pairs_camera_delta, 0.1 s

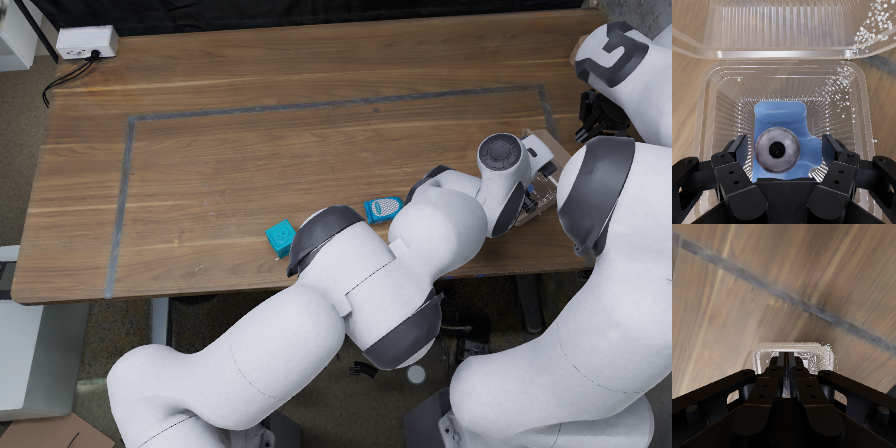R 506 -182 1065, -14 34 93, 49 84 -23, 1. L 403 -72 1181, 39 15 91, 54 77 -35, 67. Camera 1085, -2 -40 -91

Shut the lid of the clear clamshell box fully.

R: position x=+0 y=+0 z=+0 rotation rx=+0.1 ry=+0.0 rz=+0.0 grip=-1 | L: position x=-1 y=+0 z=-3 rotation rx=+0.0 ry=+0.1 rz=+0.0 grip=+1
